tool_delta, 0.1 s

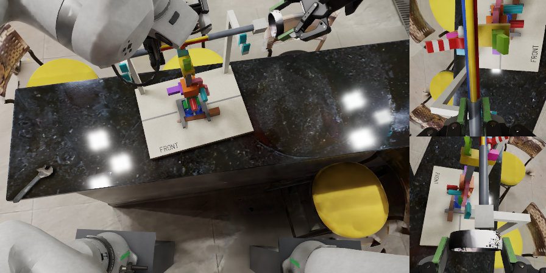R 162 541 456, -72 69 -5, -27 -21 94, 59. L -121 539 388, -10 97 24, 26 25 -93, 15. Camera 917, -1 95 32, 100 1 0

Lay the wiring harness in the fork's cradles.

R497511503497501496460 L500500500500500500485
